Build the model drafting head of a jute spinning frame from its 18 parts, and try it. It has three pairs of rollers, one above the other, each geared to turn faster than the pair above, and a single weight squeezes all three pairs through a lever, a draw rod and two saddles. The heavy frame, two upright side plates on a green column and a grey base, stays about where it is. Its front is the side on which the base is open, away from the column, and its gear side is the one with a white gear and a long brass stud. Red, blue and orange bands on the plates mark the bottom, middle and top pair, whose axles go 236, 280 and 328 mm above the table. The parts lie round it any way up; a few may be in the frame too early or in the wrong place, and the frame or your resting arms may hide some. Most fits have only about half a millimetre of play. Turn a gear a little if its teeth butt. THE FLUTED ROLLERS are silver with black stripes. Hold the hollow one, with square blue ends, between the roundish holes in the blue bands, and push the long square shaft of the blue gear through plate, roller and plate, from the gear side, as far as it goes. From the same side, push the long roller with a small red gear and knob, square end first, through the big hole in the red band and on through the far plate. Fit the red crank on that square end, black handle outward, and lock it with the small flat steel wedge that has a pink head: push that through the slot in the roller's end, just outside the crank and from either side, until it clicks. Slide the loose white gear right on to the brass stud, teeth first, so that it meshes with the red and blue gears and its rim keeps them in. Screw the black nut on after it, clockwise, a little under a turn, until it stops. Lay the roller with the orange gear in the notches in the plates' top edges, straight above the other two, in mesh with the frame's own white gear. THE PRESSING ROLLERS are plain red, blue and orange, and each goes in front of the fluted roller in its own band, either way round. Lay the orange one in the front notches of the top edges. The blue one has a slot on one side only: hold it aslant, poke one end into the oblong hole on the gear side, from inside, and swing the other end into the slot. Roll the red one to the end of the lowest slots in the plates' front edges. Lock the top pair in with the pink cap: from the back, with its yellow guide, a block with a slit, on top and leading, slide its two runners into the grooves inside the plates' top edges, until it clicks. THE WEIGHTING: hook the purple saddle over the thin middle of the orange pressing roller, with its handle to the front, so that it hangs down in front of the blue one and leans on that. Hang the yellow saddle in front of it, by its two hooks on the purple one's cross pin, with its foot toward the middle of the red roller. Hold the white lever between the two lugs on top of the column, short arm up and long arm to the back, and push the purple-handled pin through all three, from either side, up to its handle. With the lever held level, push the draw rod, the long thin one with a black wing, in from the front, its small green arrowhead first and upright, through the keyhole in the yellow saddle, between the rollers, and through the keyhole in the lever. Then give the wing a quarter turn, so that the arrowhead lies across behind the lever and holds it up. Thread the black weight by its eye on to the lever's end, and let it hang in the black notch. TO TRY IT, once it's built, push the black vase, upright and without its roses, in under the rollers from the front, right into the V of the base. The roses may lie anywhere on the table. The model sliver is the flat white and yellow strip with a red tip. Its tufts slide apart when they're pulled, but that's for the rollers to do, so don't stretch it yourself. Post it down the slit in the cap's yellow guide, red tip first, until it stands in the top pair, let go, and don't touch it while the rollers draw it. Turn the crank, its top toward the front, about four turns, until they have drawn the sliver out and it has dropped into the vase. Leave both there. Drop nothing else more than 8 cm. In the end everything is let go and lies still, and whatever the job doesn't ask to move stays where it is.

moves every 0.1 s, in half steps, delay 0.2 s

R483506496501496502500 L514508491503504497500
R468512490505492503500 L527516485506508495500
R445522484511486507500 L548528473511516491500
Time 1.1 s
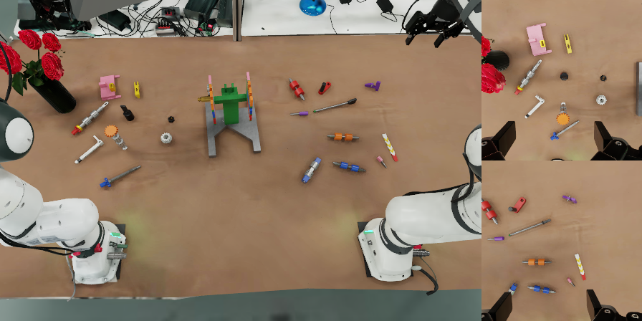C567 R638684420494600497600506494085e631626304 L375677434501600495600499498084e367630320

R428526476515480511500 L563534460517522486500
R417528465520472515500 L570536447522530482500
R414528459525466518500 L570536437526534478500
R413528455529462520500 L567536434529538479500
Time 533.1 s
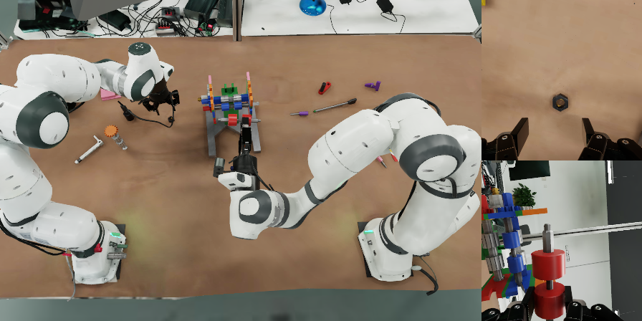C567 R501712373500486599507401486038e588644323 L423775423502600500596498526060e379639337

R483566517512496493490 L505514503
R487560521509498492490 L505514503
R486548524508500494490 L505514503
R486538527506500495490 L505514506
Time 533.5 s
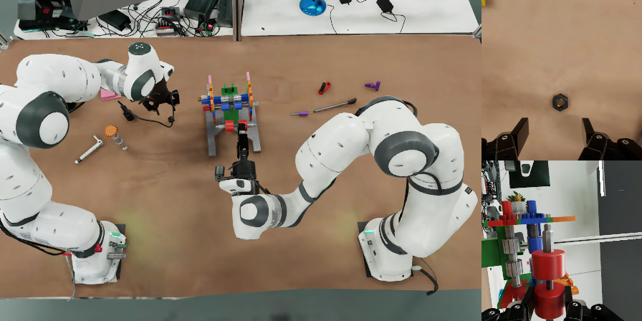C567 R499723375494480598504402480038e581652327 L423775423502600500596498526060e380639337

R489532527506502495490e474530506 L505512506
R491526520505502496490 L501508504
R493520519 L500502503
R491516518
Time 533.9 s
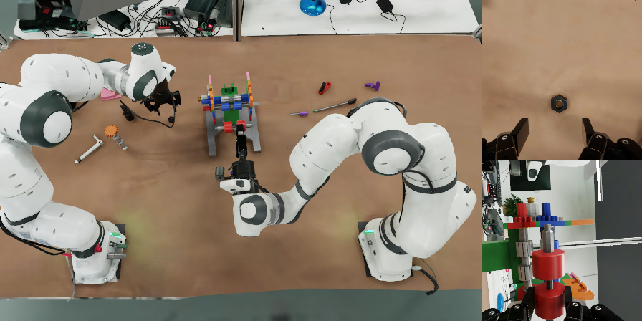C567 R498728378492477597503403477038e578656329 L423777424501600499597499526060e380640338

R493514519502502496490
R494514524
R494516524
R494518524502502496490
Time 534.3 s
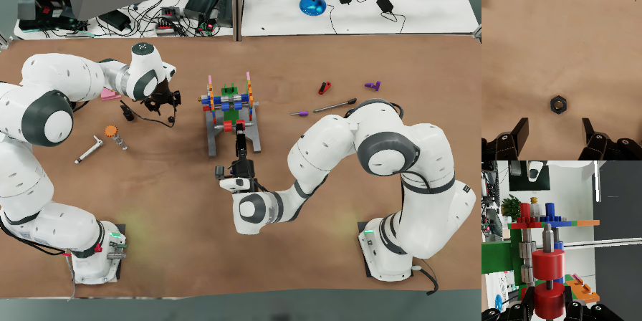C567 R497729380492475597503403476038e577657330 L423777424501600499597499526060e381640339

R493516519
R492514515
R492512509
R492510506
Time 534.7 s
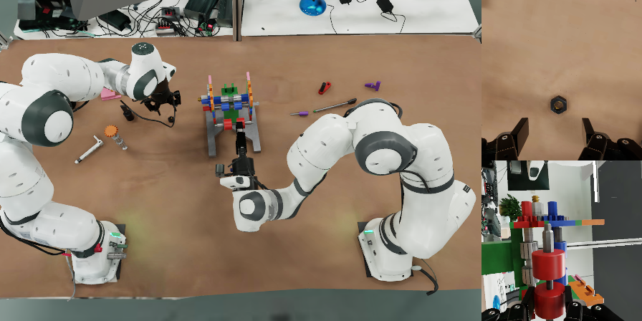C567 R497730382492474596502403474038e577658331 L423777424501600499597499526060e381640339

R492510506
R494510508
R494510508
R494510508
R495508507
R495508507
R495506504
R495504504
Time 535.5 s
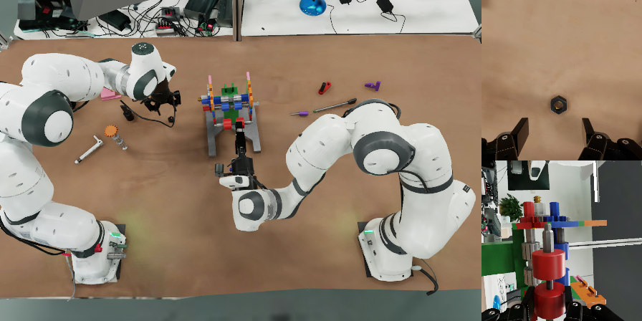C567 R497731382492474596502403474038e576659331 L423777424501600499597499526060e381640339

R497502503
R497502503
hold
hold
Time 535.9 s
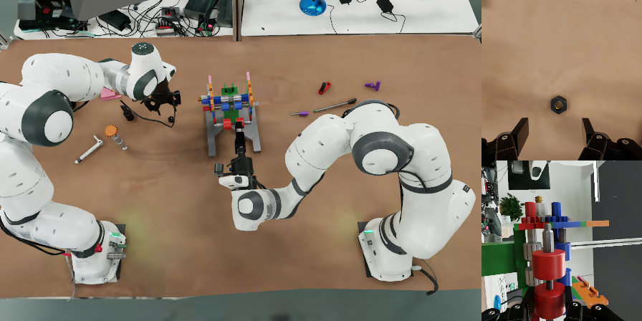C567 R497731383493474596502403475038e576659331 L423777424501600499597499526060e381640339

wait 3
R498504507502500496490
R498506510504498499490
R499506511
R501506507
hold
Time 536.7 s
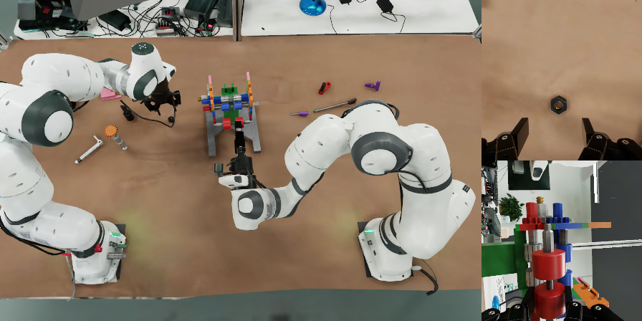C567 R496732384492473596501404473038e576660331 L423777424501600499597499526060e381640339

hold
hold
hold
hold
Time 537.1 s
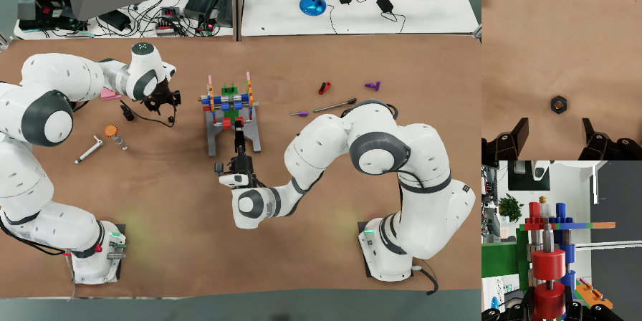C567 R496732384491473596501404473038e575660332 L423777424501600499597499526060e380640338

R502498506
R502500512
R502500514
R502502512
R502504509
R501504507
R501504504
R501504504
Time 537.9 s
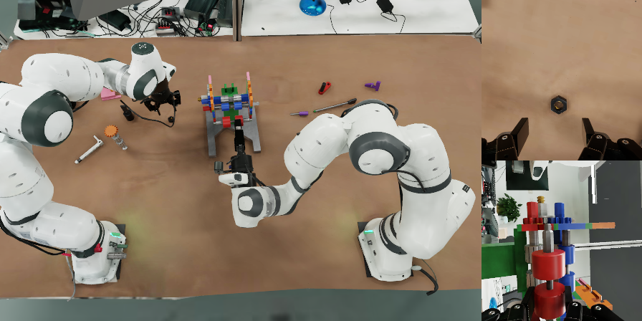C567 R496732385492472596501404472038e575660332 L423777424501600499597499526060e380640338

R501506504
R501506504
R501506504
R501504504
R501504504
R501504504
R501504504
R501504504
R501504507
R501504510
R502504509
R502504506
R501502504
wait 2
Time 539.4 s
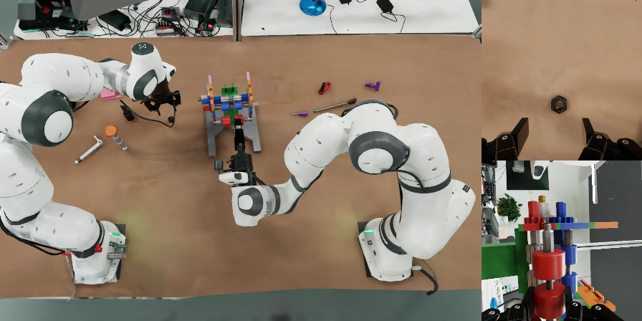C567 R496732387492473596501404473038e576660332 L423777424501600499597499526060e380640338

R501502502
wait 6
R499502506
R499502508
R499502508
R499500506
hold
hold
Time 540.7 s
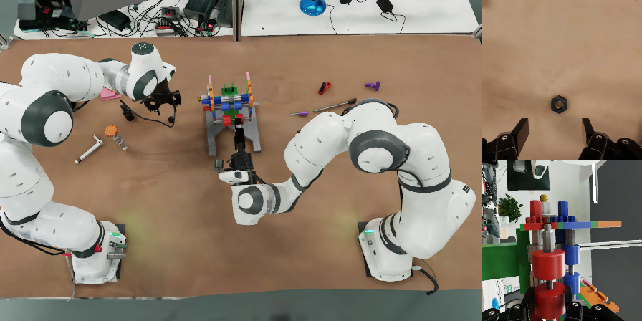C567 R496733388491473596502404473038e576661333 L423777424501600499597499526060e380640338

hold
R498500504
R496500508
R496502508
R498502507
R498502504
R500500503
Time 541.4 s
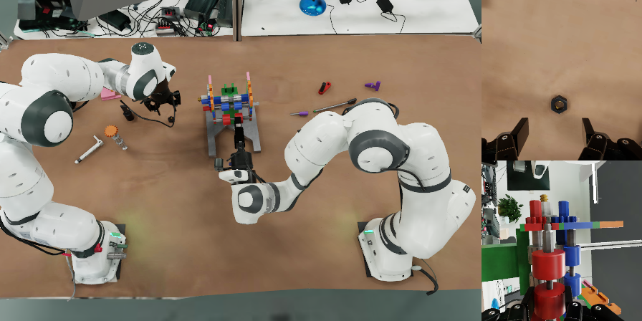C567 R496733389491473596502404473038e576661333 L423777424501600499597499526060e380640338

hold
R499502508
R499502514
R500502513
R500504516
R498504517
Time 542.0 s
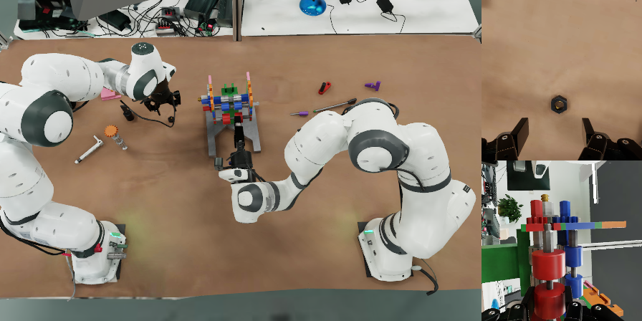C567 R496733390491473596502404473038e576661333 L423777424501600499597499526060e380640338

R497504513
R497504513
R497504513
R498502510
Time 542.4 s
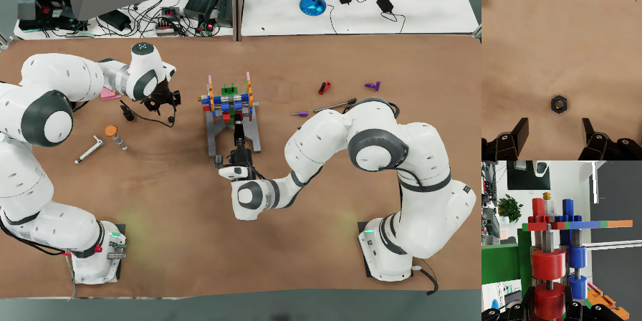C567 R496733392491473596502404473038e576661334 L423777424501600499597499526060e380640338

R498502507
hold
hold
hold
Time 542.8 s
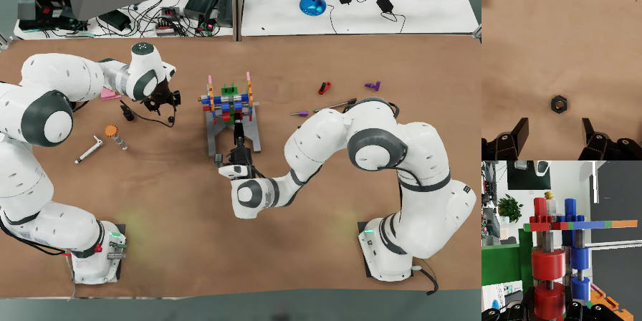C567 R496734393491473596502404473038e576662334 L423777424501600499597499526060e380640338

R500500503502502499519
R498500501502502499519
R498500501502502499519
R498500501500502497514
hold
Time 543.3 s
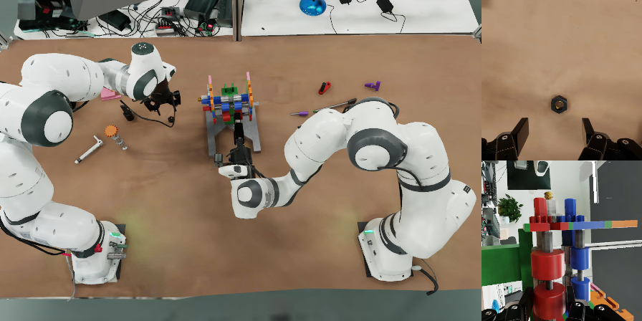C567 R495733393492473596502404473055e576662334 L423777424501600499597499526060e380640338

R500504497
R502506496
R502506496
R502506496
R502504496
R500504497
R500502497
hold
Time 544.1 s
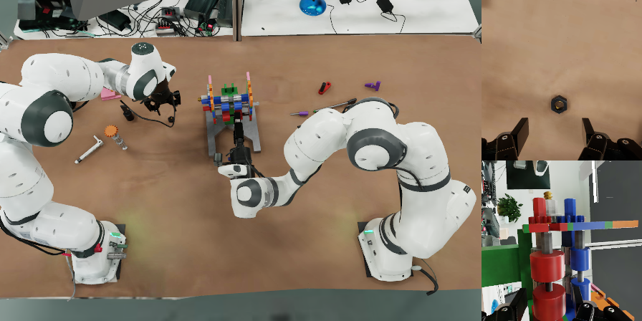C567 R495734393492473596502404473056e576662334 L423777424501600499597499526060e380640338

hold
hold
hold
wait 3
L501522502
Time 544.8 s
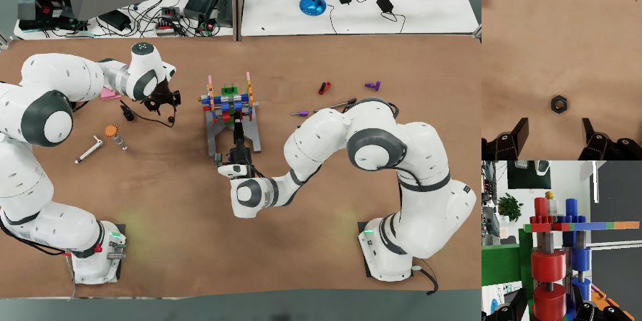C567 R495734393492473596501404473056e576662334 L423777424501600499597499526060e380640338

L501542502497500500500
L503558503
L505568506
L506568511496498498500
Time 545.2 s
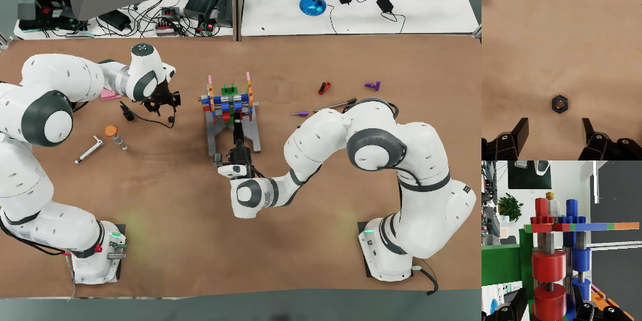C567 R495734393492473596501404473056e576662334 L423779423501600498597499526060e381641339

L506562511
L506552513
L507542515
L508534516
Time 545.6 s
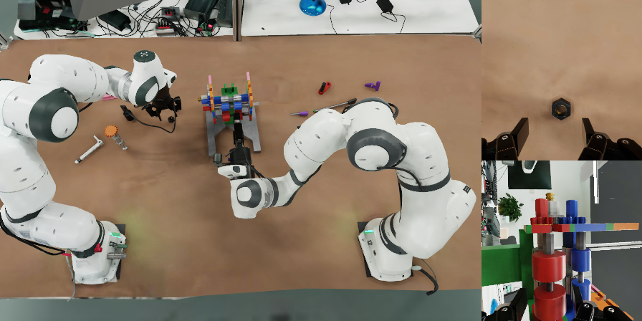C567 R495734393492473596501404473056e576662334 L422786422502600497596499526060e381643343

L508532516
L510532518
L508536516
L508532516
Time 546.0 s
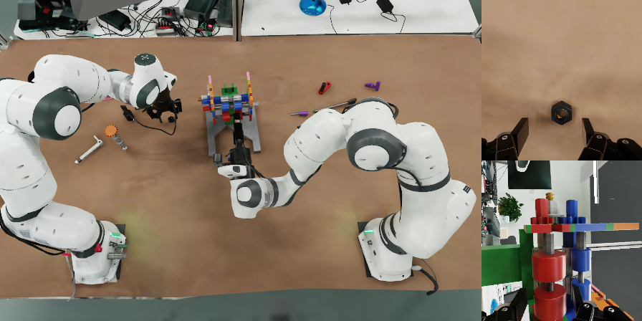C567 R495734393492473596501404473056e576662334 L422789422502600497596499527060e382645344

L508528516
L510522518
L508518519
L508514516
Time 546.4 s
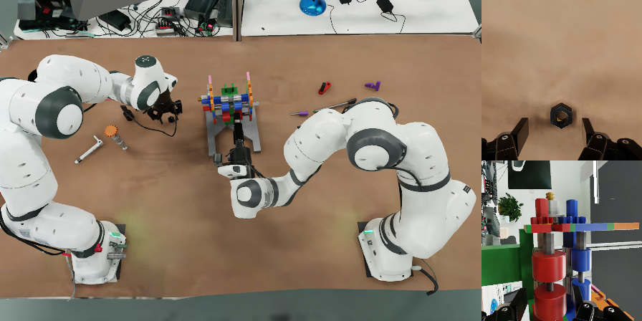C567 R495734393492473596501404473056e576662334 L423791422502600497596499527060e382646346

L505512512
L503510510
L502510509
L502510509
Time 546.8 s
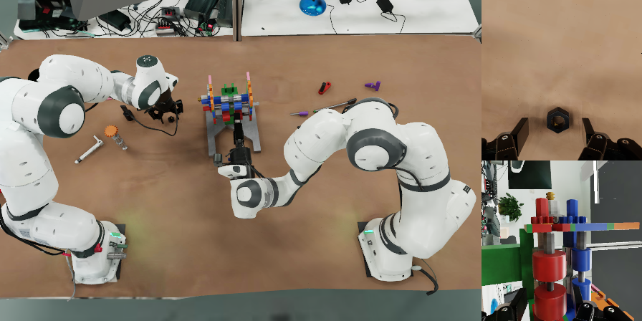C567 R495734393492473596500404473056e576662334 L423792423502600497596499527060e382647347

L504510507
L505510509
L505510509
L505510509
L504510507
L502510509
L504510507
L502508506
L502506506
L502506506
L502506506
